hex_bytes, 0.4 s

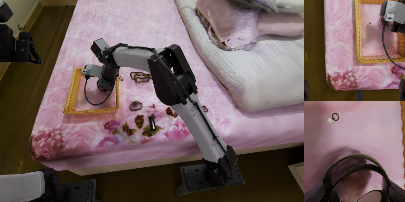R -189 539 489, -39 90 20, 3 -21 98, 57. L -320 256 298, -4 89 46, 99 -2 13, 98. Camera 569, 6 80 60, 100 -7 0

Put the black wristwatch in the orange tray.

7F77FE8018067FA802781800800800800800800000
